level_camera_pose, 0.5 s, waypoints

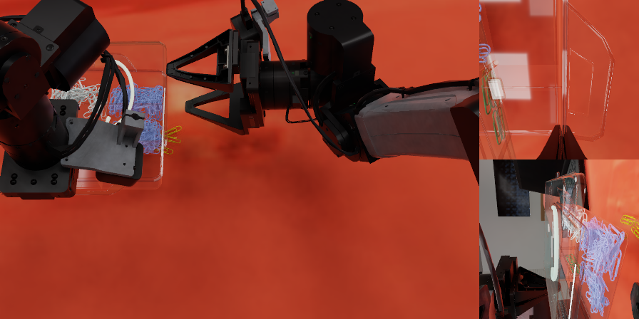R -42 575 329, -99 14 3, 14 99 5, 97. L -181 589 219, -1 100 -3, 2 -3 -100, 2. Camera 712, 3 92 38, 100 -3 0
R490644332401514503514599505097 L455647305499600497502497400002

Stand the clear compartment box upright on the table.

R509643330410544500544590498098 L455647297500600498502498400000
